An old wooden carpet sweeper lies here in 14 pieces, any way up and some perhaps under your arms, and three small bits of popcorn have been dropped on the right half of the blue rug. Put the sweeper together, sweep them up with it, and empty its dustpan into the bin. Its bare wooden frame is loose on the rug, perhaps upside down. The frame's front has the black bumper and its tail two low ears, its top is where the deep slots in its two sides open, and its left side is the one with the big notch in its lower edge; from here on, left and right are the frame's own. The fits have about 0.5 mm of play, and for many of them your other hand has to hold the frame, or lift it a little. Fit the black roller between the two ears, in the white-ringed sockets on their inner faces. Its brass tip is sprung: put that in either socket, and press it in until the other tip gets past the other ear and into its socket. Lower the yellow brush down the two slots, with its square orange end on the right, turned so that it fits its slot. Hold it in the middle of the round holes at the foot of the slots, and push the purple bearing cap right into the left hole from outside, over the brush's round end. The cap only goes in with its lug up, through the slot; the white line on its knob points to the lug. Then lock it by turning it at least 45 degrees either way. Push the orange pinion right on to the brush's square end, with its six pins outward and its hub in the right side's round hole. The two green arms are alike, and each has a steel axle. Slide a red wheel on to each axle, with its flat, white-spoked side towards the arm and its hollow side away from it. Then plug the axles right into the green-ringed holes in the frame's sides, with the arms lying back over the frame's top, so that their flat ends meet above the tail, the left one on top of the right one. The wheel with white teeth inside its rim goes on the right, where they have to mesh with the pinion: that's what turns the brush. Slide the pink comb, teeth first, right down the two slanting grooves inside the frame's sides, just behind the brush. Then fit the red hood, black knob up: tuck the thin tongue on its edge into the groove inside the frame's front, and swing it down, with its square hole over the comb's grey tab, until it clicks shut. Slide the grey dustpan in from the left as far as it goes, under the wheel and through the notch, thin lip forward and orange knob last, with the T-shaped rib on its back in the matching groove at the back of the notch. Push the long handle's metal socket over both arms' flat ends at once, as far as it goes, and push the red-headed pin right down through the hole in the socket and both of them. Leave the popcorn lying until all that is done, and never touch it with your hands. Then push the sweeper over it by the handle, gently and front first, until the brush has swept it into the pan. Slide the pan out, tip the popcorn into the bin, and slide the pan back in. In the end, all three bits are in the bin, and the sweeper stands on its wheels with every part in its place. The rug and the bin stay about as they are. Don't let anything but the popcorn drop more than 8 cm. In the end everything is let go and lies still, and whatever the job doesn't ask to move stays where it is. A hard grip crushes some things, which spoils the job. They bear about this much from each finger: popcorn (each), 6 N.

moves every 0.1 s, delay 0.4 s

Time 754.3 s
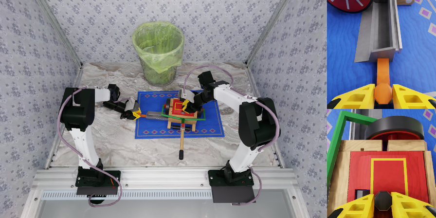C560 R523695365439579508513500599017 L464711362582557492489501401017

L505499497499499503490
L501499498499499503490
L498500499
L498500499
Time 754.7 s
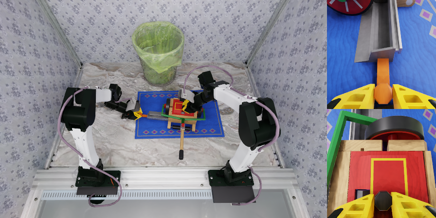C560 R523695365439579508513500599017 L466711362582557491488501401017

L498500499
L497500499
L497500500
L497500500
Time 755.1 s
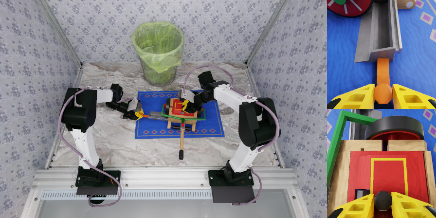C560 R523695365439579508513500599017 L468711362581558491489501401017

L497500500
L497500500
L497500500
L500500500
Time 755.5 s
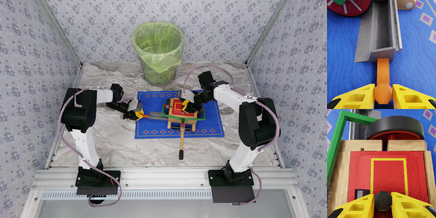C560 R523695365439579508513500599017 L468711361581558491490500401017

L502499500
L505499500501501501490
L507499501
L513500500
L519500499
L524500499
L527499499
L527499499501501497490
